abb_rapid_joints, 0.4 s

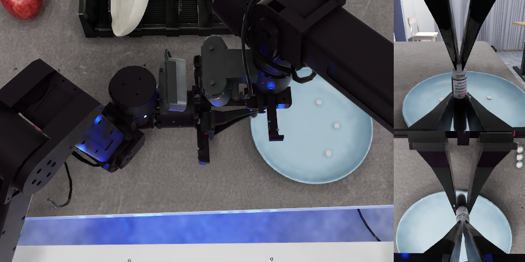R joints 38 105 92 -74 1 -53, 277 -88 130, 1 1 -100, 100 3 1, 3. L joints -37 128 46 81 50 1, 277 -78 86, 3 -100 -1, -100 -3 1, 12. Camera 2 23 845, 30 -2 -95, -1 -100 2
T_ROB_R: MoveAbsJ [38.4,105.3,91.7,-74.2,1.2,-52.8], vmax, fine, tool0;
T_ROB_R: g_MoveTo 2.9;
T_ROB_L: MoveAbsJ [-37.4,127.8,45.8,80.6,50.4,1.3], vmax, fine, tool0;
T_ROB_L: g_MoveTo 11.7;

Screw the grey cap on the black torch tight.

T_ROB_R: MoveAbsJ [38.1,105.7,91.4,-73.9,0.7,-6.5], vmax, fine, tool0;
T_ROB_R: g_MoveTo 0.0;
T_ROB_L: MoveAbsJ [-37.4,127.8,45.9,81.2,50.5,1.3], vmax, fine, tool0;
T_ROB_L: g_MoveTo 0.0;
